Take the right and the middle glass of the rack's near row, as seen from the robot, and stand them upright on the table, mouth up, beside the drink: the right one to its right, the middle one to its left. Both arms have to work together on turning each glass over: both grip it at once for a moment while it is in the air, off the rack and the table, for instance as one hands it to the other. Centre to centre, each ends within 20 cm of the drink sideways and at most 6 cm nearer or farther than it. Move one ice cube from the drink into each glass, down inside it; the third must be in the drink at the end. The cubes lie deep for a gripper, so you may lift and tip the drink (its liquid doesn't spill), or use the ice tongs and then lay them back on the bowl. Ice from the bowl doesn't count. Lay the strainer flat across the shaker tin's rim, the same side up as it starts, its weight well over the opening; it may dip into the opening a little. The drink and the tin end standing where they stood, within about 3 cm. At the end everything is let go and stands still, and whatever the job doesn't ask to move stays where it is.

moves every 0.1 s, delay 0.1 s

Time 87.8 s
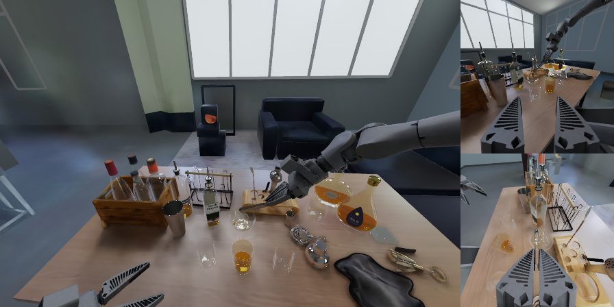C529 R534628373438577511520502598010e621524294 L445632309569534563567500426091e394550191 E500530

R496513506501496504500
R495510508501496505500
R496512507501496504500
R496510504501497503500
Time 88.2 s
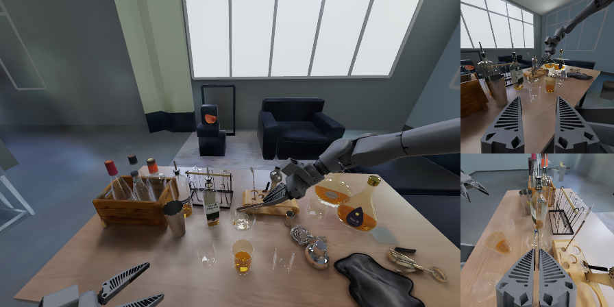C529 R532632377433573509514501599010e618530298 L445632309569534563567500426091e394550191 E500530

R496507503500497503500
R496505503500498502500
R496505503500498502500
R496504503
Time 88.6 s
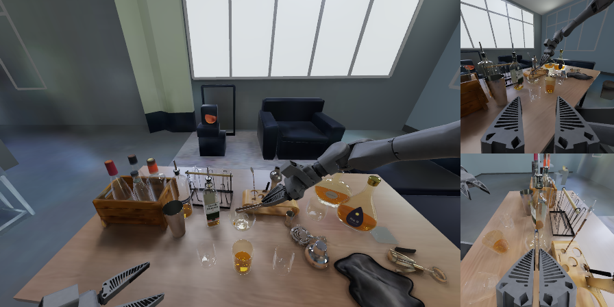C529 R532635379430571507511500599010e616534301 L445632309569534563567500426091e394550191 E500530

R497504502500499502500
R497503502501498502500
R497503502
R497502500
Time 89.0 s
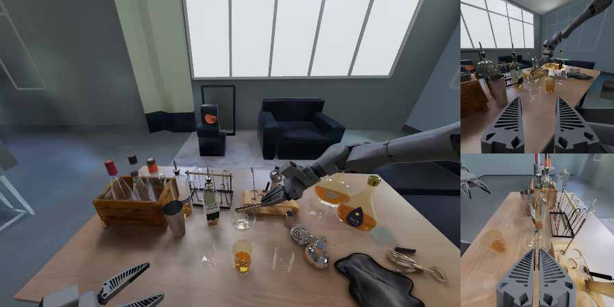C529 R531636381429570507509500600010e614537302 L445632309569534563567500426091e394550191 E500530

R498500499
R498499499
R498499499
R498499499
R498499500
hold
